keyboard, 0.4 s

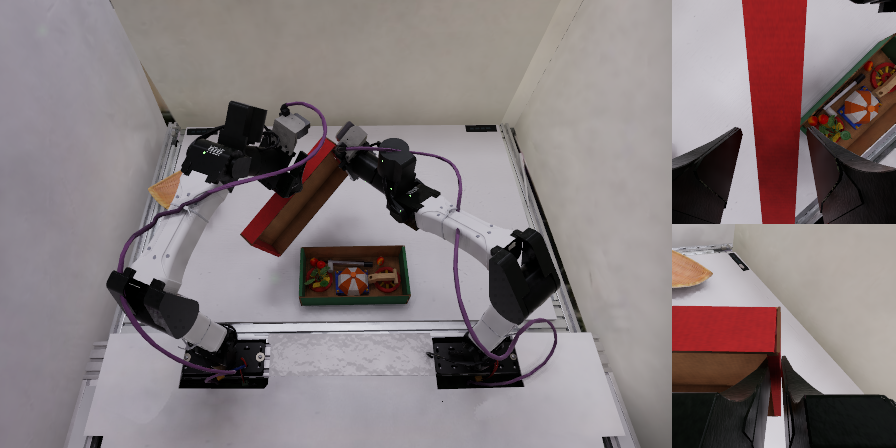R -8 664 597, -72 4 69, 63 -37 68, 9. L -112 661 511, 50 70 52, 73 -1 -69, 61. Camera 937, -1 86 51, 100 1 0

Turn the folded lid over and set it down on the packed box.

R> x9 L> d1 f3 w1 x1
